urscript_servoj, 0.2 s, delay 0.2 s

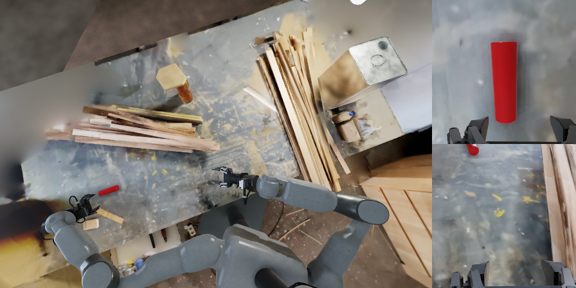R joints 36 73 -70 111 74 -28 -14, 277 282 236, -11 76 -64, 93 32 21, 58. L joints -7 35 77 -54 -12 -37 46, -75 886 104, 18 17 -97, -77 -59 -25, 69. Camera 278 267 1185, 17 6 -98, 31 -95 0
servoj([0.6370, 1.2721, -1.2195, 1.9292, 1.2981, -0.4898, -0.2422]) # right
rq_move(90) # right
servoj([-0.1231, 0.6029, 1.3408, -0.9357, -0.2063, -0.6543, 0.7972]) # left
rq_move(58) # left

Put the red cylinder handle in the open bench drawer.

rq_move(89) # right
servoj([-0.1553, 0.5827, 1.3388, -0.8910, -0.2369, -0.6672, 0.8219]) # left
rq_move(54) # left
